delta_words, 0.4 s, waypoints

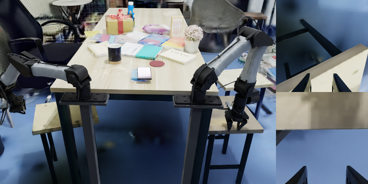R 497 805 1017, -4 100 -7, 100 4 1, 46. L -685 833 1220, 10 89 44, -11 -43 90, 26. Camera 580, 0 50 87, 100 0 0

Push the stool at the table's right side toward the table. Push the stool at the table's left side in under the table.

R right 16 up 5 away 13 tipaway 3 ccw 1 tipright 1 close 1 L right 0
